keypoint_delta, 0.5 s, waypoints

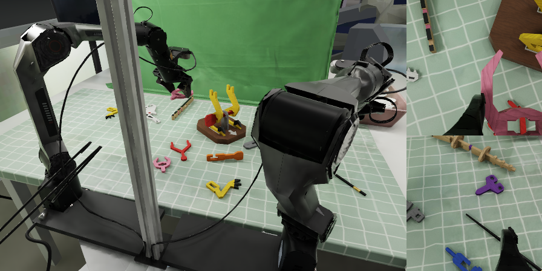R 351 304 591, 29 66 69, 93 -1 -38, 34. L -78 342 822, 28 87 41, 83 0 -56, 65. Camera 531, 0 54 84, 100 0 0

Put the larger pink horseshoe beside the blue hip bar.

R500500500504500498496500502 L592509451489503442592502445
